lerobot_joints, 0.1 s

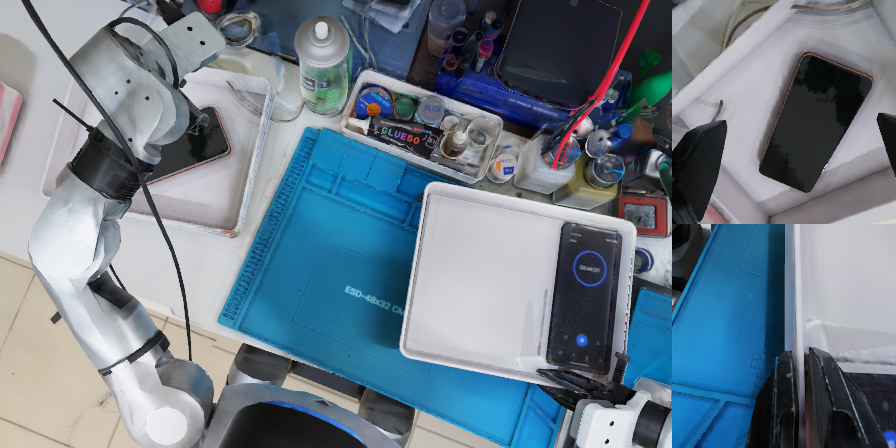R joints -20 -108 60 14 74 -68 82, 167 -245 92, 7 77 -63, 95 15 29, 7. L joints -113 70 -89 24 -7 78 -92, 329 290 144, 24 6 -97, -45 -88 -17, 82. Camera 154 18 765, 15 6 -99, 35 -94 0
{"right_j1.pos": -19.7, "right_j2.pos": -108.4, "right_j3.pos": 60.0, "right_j4.pos": 14.2, "right_j5.pos": 74.3, "right_j6.pos": -68.4, "right_j7.pos": 81.5, "right_grip.pos": 9, "left_j1.pos": -112.9, "left_j2.pos": 70.4, "left_j3.pos": -88.6, "left_j4.pos": 24.3, "left_j5.pos": -6.5, "left_j6.pos": 78.1, "left_j7.pos": -91.5, "left_grip.pos": 100}

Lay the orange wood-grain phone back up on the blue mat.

{"right_j1.pos": -19.5, "right_j2.pos": -108.7, "right_j3.pos": 60.3, "right_j4.pos": 14.2, "right_j5.pos": 74.3, "right_j6.pos": -68.8, "right_j7.pos": 81.5, "right_grip.pos": 0, "left_j1.pos": -115.9, "left_j2.pos": 60.0, "left_j3.pos": -107.9, "left_j4.pos": 31.3, "left_j5.pos": -17.2, "left_j6.pos": 69.6, "left_j7.pos": -91.9, "left_grip.pos": 100}
